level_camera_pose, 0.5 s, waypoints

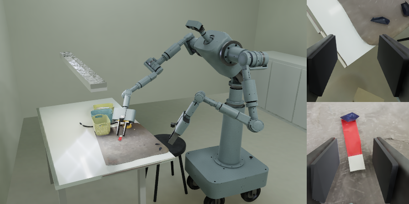R -222 842 1677, -14 76 -63, -98 -1 20, 36. L 108 768 1449, -47 88 8, 17 0 99, 46. Camera 866, 0 34 94, 100 0 0
R445710669486576437402499520036 L527692612453588508517500599046

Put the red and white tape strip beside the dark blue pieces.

R444712668486575436402499521010 L527692613453588508517500599045
